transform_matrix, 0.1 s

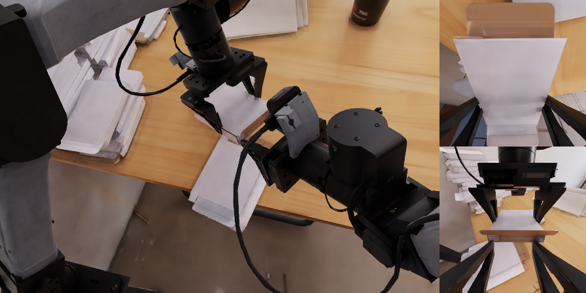R 286 24 125, 52 77 -37, 83 -56 -1, 61. L 329 74 115, -25 -34 -91, 82 -57 -2, 87. Camera 40 -10 558, 43 19 -88, 23 -97 -10
right matrix: 0.218 0.826 0.520 0.286 0.296 -0.563 0.771 0.024 0.930 -0.015 -0.367 0.125; gripper: 0.061
left matrix: 0.509 0.822 -0.254 0.329 0.750 -0.569 -0.338 0.074 -0.422 -0.018 -0.906 0.115; gripper: 0.087

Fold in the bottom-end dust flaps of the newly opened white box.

right matrix: 0.213 0.828 0.518 0.290 0.292 -0.560 0.775 0.031 0.932 -0.014 -0.361 0.124; gripper: 0.060
left matrix: 0.506 0.822 -0.260 0.327 0.750 -0.569 -0.339 0.075 -0.426 -0.024 -0.904 0.115; gripper: 0.083
